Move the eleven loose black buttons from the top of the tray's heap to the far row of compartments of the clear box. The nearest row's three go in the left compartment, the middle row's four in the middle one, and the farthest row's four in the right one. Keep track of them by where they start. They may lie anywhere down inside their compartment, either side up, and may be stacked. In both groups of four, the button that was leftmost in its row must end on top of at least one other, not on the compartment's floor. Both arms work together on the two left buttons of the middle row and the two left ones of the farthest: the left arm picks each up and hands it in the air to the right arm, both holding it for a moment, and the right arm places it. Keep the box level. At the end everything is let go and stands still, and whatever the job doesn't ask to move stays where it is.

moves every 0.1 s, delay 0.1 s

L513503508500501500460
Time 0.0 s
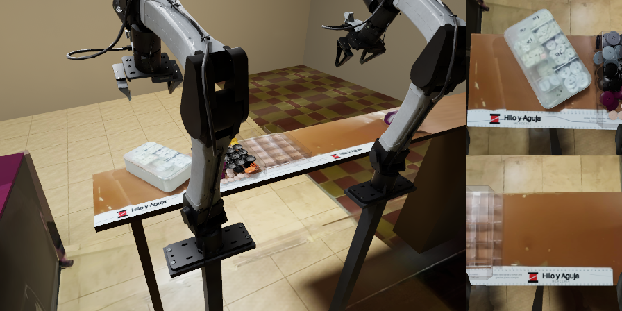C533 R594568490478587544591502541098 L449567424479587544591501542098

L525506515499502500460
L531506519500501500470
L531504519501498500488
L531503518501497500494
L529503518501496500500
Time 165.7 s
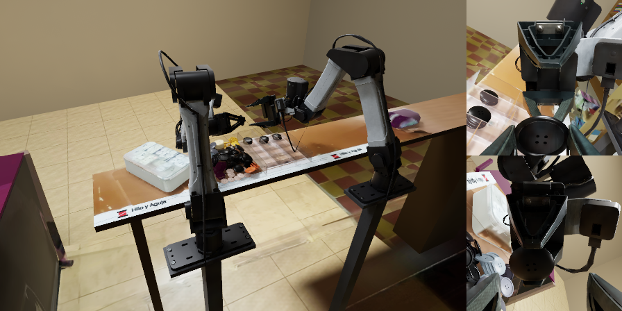C533 R513606472410501455477413545058 L508606470589500546539450423035

hold
hold
hold
hold
R495500497
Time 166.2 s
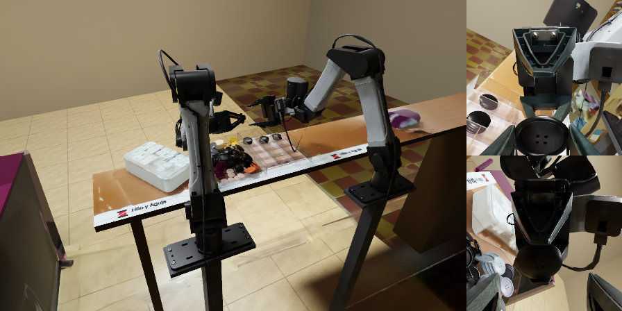C533 R513606472411501455477413544058 L508606470589499546540451422035

R491500495
R489501495
R490501497
R492501499
R492501499
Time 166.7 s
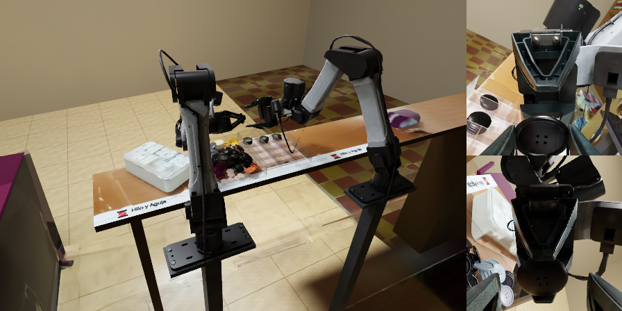C533 R509606469411501454477413544058 L508606470589499546540452422035

R492501499
R492501499
R495501501
R497501502
R499501503
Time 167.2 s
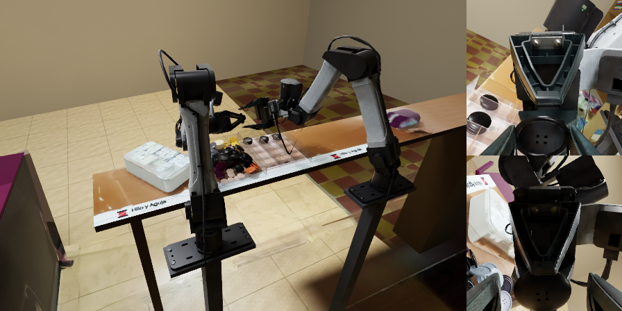C533 R507606468411501454477413544058 L508606470589499546540452422035

R499501502
R499501502
R499501502
hold
hold
hold
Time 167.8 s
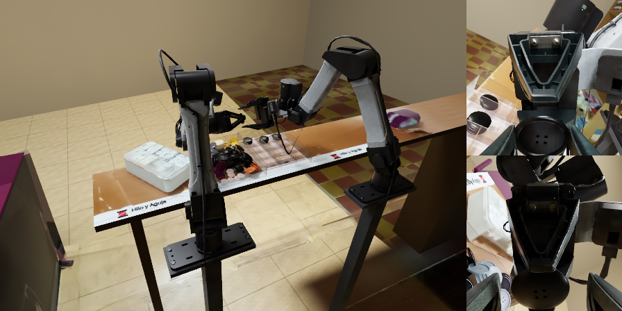C533 R506606469410501455478413544058 L508606470589499546540452422035

hold
hold
hold
R500500500501500500470
R500500500501500500470
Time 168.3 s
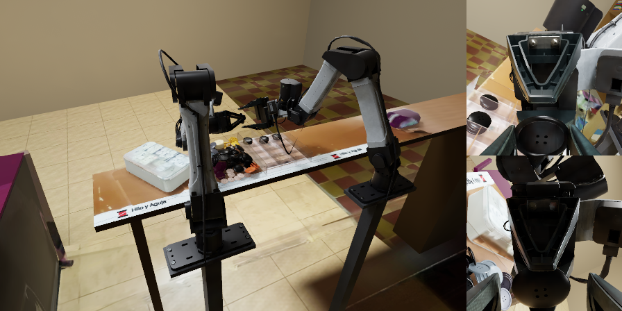C533 R506607469410501456477413545043 L508606470589499546540452422035

R500499500501500500486
R501499500501500501494
R501499500501500501494
R501499499501500500494
R501499499501500500504
hold
